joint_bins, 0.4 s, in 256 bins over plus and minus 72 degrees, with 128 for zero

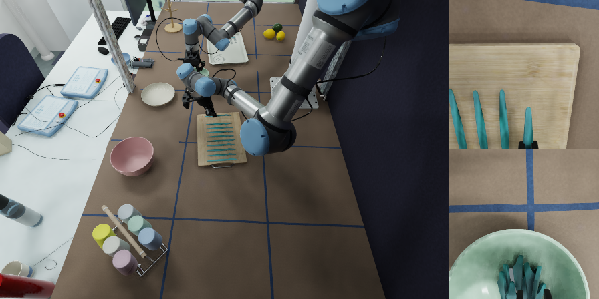R joints 41 -38 65 -80 117 -31, 597 -106 49, 0 0 -100, 100 -1 0, 23. L joints -45 -124 -84 -84 -138 -53, 460 246 60, -37 -4 -93, 11 -99 0, 9. Camera 375 1115 994, 2 -57 -82, -100 -3 0

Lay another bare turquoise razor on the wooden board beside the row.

131 122 142 118 130 116 64 129 128 132 123 128 126 0
